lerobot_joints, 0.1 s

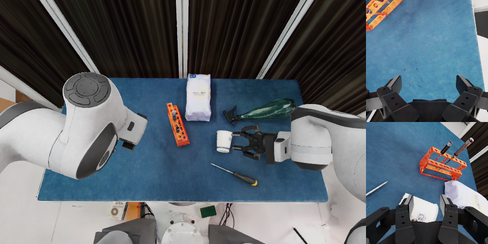R joints -8 8 -5 -147 74 120 123, 433 -181 129, 18 81 -56, 82 19 54, 43. L joints -8 -34 0 -154 11 122 45, 367 229 288, 8 16 -98, -97 26 -4, 85. Camera 183 15 879, 38 3 -92, 8 -100 0
{"right_j1.pos": -7.9, "right_j2.pos": 8.0, "right_j3.pos": -5.4, "right_j4.pos": -146.7, "right_j5.pos": 73.9, "right_j6.pos": 119.6, "right_j7.pos": 123.3, "right_grip.pos": 51, "left_j1.pos": -8.5, "left_j2.pos": -34.4, "left_j3.pos": -0.2, "left_j4.pos": -154.1, "left_j5.pos": 11.4, "left_j6.pos": 122.5, "left_j7.pos": 45.3, "left_grip.pos": 100}

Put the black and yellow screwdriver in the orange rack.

{"right_j1.pos": -9.8, "right_j2.pos": -2.9, "right_j3.pos": -8.1, "right_j4.pos": -159.5, "right_j5.pos": 71.6, "right_j6.pos": 129.0, "right_j7.pos": 147.4, "right_grip.pos": 50, "left_j1.pos": -7.2, "left_j2.pos": -38.8, "left_j3.pos": 5.0, "left_j4.pos": -153.3, "left_j5.pos": 4.3, "left_j6.pos": 113.0, "left_j7.pos": 42.0, "left_grip.pos": 100}
